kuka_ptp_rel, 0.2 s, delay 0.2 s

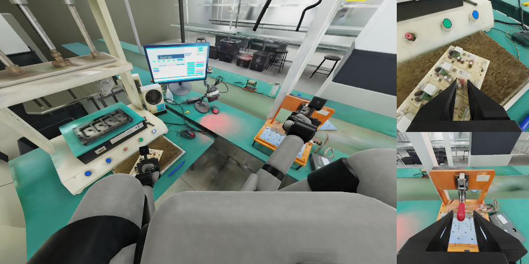R joints 11 -22 25 -139 -23 55 -4, 516 -419 255, 71 -59 -38, -65 -76 -3, 42. L joints 36 6 17 -127 6 39 1, 438 336 11, 74 26 -62, 32 -95 -2, 22. Torso joints 667. Base. Camera 63 59 640, 70 1 -72, 1 -100 0

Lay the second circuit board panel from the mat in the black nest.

R: PTP_REL {A1 0.00, A2 0.05, A3 -0.30, A4 -0.25, A5 -0.08, A6 0.21, A7 0.00}
R: GRIP(42.4)
L: PTP_REL {A1 0.00, A2 0.00, A3 0.14, A4 -0.01, A5 -0.03, A6 0.01, A7 -0.22}
L: GRIP(0.0)
